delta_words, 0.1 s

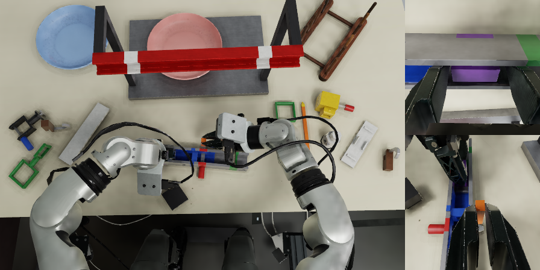R 10 743 206, -87 49 7, 9 0 100, 8. L -104 802 191, 2 97 24, -100 0 8, 52. Camera 830, 0 96 28, 100 0 0

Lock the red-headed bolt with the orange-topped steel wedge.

R down 5 near 1 tipaway 0 close 8 L right 0 tipaway 0 open 1
